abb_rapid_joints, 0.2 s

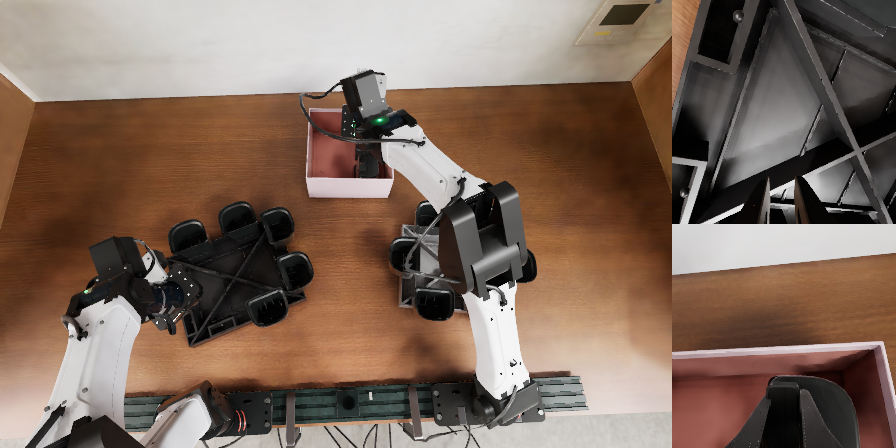R joints 22 137 114 -25 18 21, 592 -61 116, 69 -5 -72, -9 -100 -2, 12. L joints 24 74 37 -43 14 -21, 219 299 72, 26 -15 -95, 65 -71 29, 13. Camera 66 22 794, 37 -1 -93, -4 -100 -1
T_ROB_R: MoveAbsJ [22.4,137.0,113.8,-24.5,18.1,21.3], vmax, fine, tool0;
T_ROB_R: g_MoveTo 12.0;
T_ROB_L: MoveAbsJ [24.0,73.8,37.1,-43.0,13.8,-20.6], vmax, fine, tool0;
T_ROB_L: g_MoveTo 12.7;

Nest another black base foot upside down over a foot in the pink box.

T_ROB_R: MoveAbsJ [22.4,137.7,112.8,-23.4,17.8,20.9], vmax, fine, tool0;
T_ROB_R: g_MoveTo 0.0;
T_ROB_L: g_MoveTo 12.5;
